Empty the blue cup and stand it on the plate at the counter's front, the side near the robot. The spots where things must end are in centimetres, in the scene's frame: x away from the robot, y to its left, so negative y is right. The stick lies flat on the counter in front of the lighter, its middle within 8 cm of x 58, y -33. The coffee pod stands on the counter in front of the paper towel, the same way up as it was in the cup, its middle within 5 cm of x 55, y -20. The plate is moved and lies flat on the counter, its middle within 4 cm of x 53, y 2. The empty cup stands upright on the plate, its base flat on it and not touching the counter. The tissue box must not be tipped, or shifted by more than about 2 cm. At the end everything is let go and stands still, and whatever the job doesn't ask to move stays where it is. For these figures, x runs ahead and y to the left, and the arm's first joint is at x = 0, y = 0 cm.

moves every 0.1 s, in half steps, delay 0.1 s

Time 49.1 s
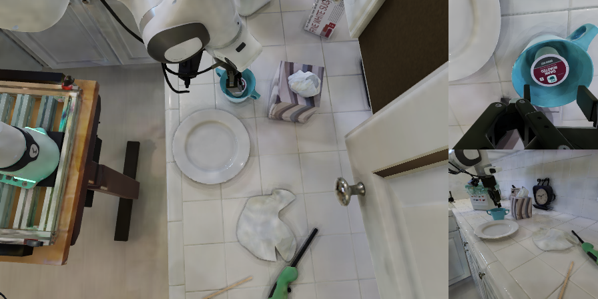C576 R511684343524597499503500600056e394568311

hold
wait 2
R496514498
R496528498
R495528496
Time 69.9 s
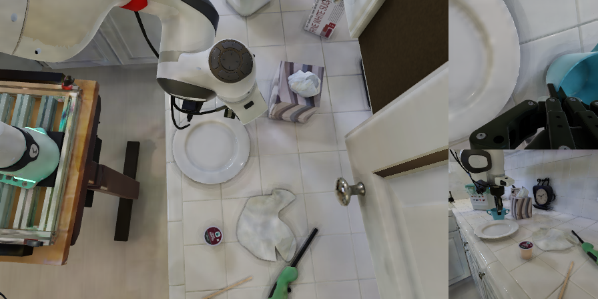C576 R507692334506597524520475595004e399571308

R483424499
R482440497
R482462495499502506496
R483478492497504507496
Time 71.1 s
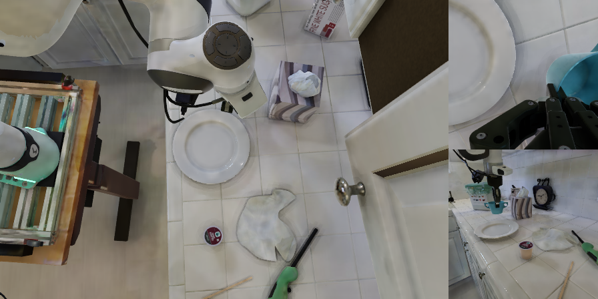C576 R505681333505597524521476595004e394568306

R499506503
R502506503
R504504502
R504502500
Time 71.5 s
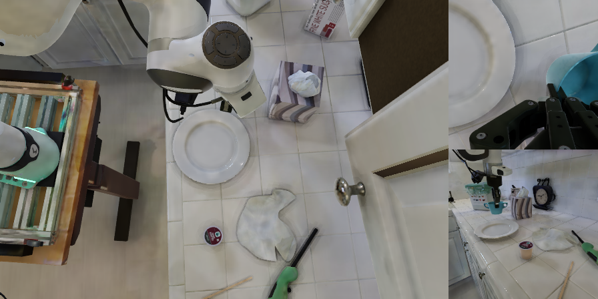C576 R505682334505597524520476595004e394568306

R506502498
R506502498
R504502500
R506502501
R506502501
R506502501
R506502501
R506502501
R506502501
R506502501
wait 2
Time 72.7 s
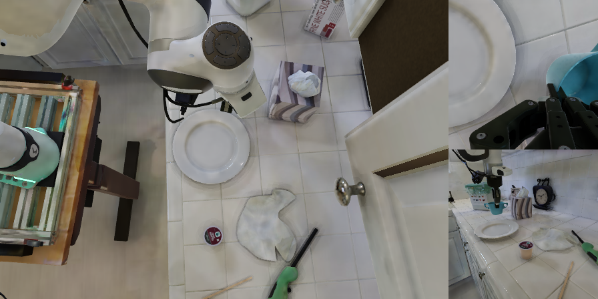C576 R505682333505597523520476595004e394568306

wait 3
R492498477
R483498454
R470500427
R459500405
R448498398
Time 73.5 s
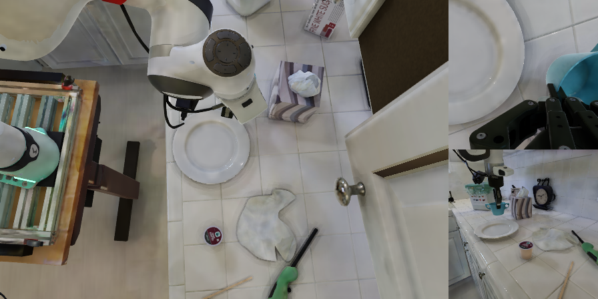C576 R505683327505597522522477595004e394567305

R440492398
R435488401504494500496
R433488405504494500496
R432488408504494500496
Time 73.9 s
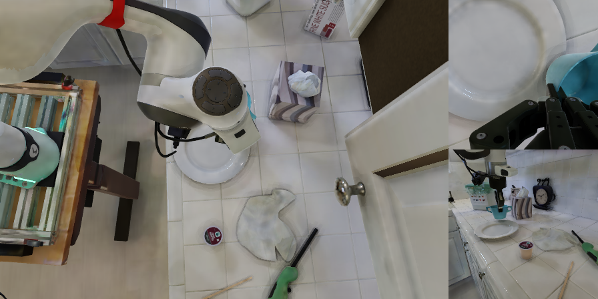C576 R501684311506597522522477595004e391566301

R431490409504494500496
R432492415503494501496
R437502426503494501496
R442512438503494501496
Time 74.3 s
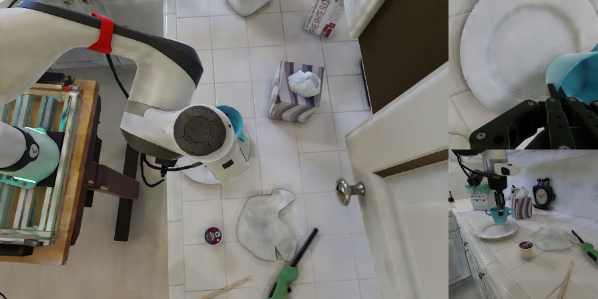C576 R496684297506597522522477595004e387564298

R451526460503494501496
R461534475504494500496
R472540489504496500496
R481544496
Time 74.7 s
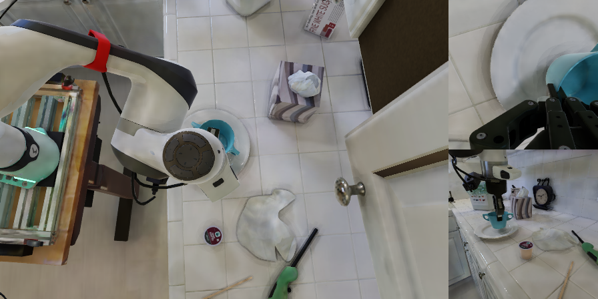C576 R491688292504597522521477595004e387564296

R487534499
R489522498
R490510499
R490508499
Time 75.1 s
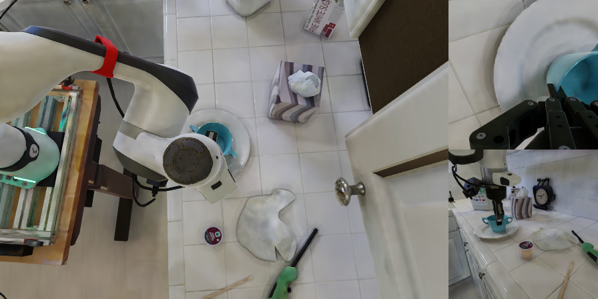C576 R491691292504597522521477595005e388565297

R490506499503498498523
R490506499503498498522
R488506500503498498522
R491502501502498499512
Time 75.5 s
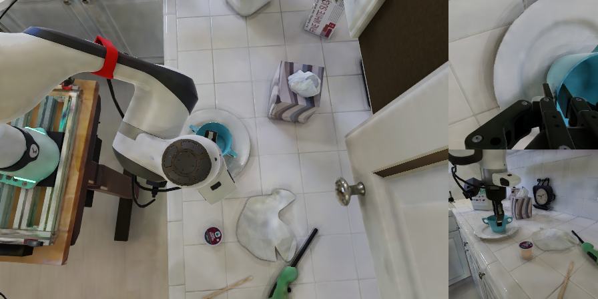C576 R490692292505597523521476595024e388565297

R492476495502498499509
R495450492502500499506
R481418488502500499536
R466394488500498500531
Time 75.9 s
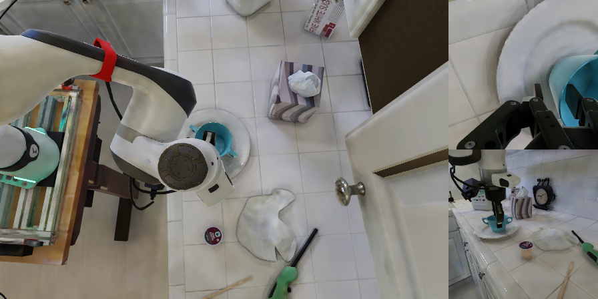C576 R490690291506597524520475595035e385564296

R450392489499498503540
R441398492500502504540
R446430496499504506537
R457458499499504506528
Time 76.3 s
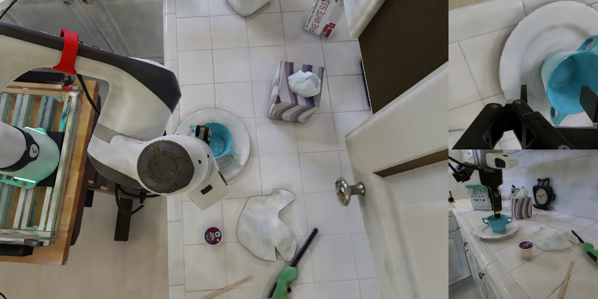C576 R487676289508597525517474595072e377561294

R468480499498504508519
R476492499498504508510
R481496496498504508500
R483496496498504508500
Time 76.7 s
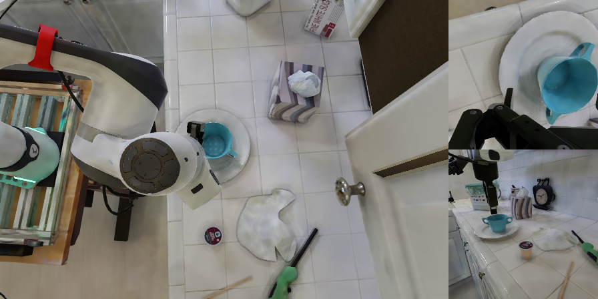C576 R484675290507597525518474595091e372560293

R486494497497504507500
R492492498
R497490499
R501492502
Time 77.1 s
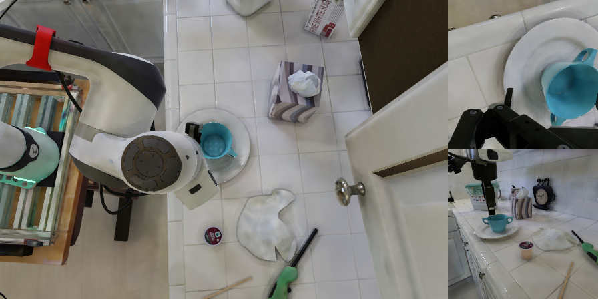C576 R482674289505597524520476595091e372560293

R502496503
hold
R504502502
R504502502
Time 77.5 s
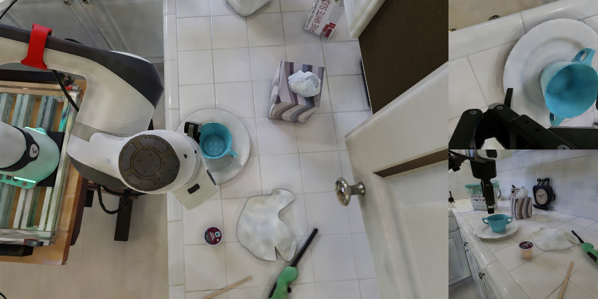C576 R482674289505597524520476595091e371560293

hold
hold
R503502498
R503502498
R503502498
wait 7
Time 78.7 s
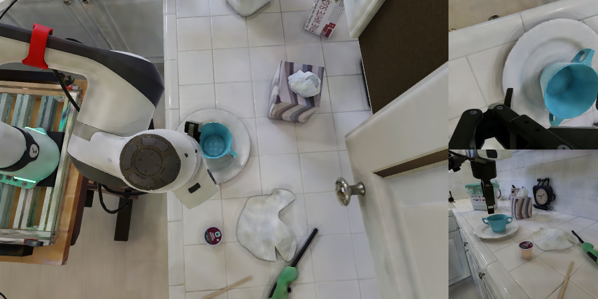C576 R482674289505597524520476595091e371560293

hold
hold
hold
hold
